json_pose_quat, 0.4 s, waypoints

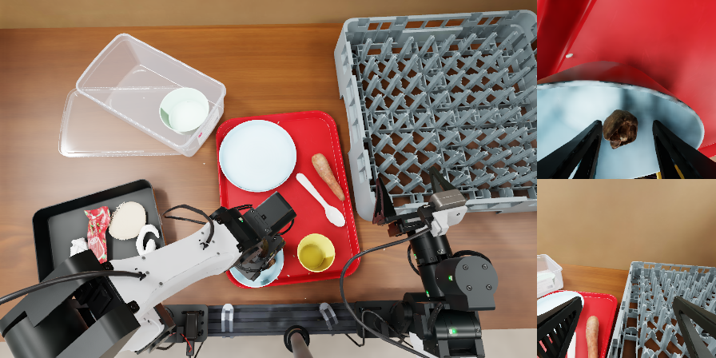R 240 -218 222, 98 18 1, 18 -98 2, 94. L 130 34 34, -9 -20 -97, 74 -66 7, 53. Camera 65 29 789, 30 -1 -95, -2 -100 0
{"right": {"position": [0.240, -0.218, 0.222], "rotation": [0.059, -0.700, -0.072, -0.708], "gripper": 0.094}, "left": {"position": [0.130, 0.034, 0.034], "rotation": [0.076, 0.908, 0.403, -0.083], "gripper": 0.053}}

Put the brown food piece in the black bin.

{"right": {"position": [0.240, -0.219, 0.222]}, "left": {"position": [0.125, 0.040, 0.028], "rotation": [0.065, 0.912, 0.396, -0.087], "gripper": 0.048}}
